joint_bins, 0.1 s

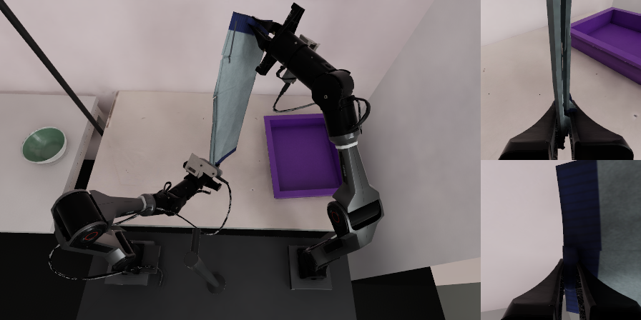R joints 25 92 -123 25 38 103, 391 -74 566, 76 65 1, -36 45 -82, 11. L joints -50 87 -25 -24 -34 12, 280 38 103, 72 -52 -47, -58 -82 2, 12. Camera -127 -43 936, 47 -1 -89, 2 -100 2

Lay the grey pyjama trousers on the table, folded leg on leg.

128 128 128 128 128 128 0 127 128 128 126 128 128 0
